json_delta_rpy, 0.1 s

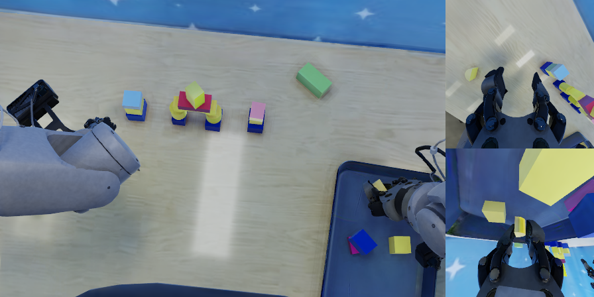R 391 -256 22, 27 22 -94, -61 79 1, 20. L 403 257 102, 36 33 -87, 76 -64 7, 54. Camera 197 -4 1020, 23 3 -97, 14 -99 0

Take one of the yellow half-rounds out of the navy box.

{"right": {"position": {"x": -0.4, "y": 4.6, "z": 9.8}, "rotation": {"roll": 0.2, "pitch": 0.0, "yaw": -1.8}, "grip": 0.03}, "left": {"position": {"x": -13.9, "y": 10.5, "z": -3.9}, "rotation": {"roll": -0.7, "pitch": 0.7, "yaw": 7.9}, "grip": 0.49}}
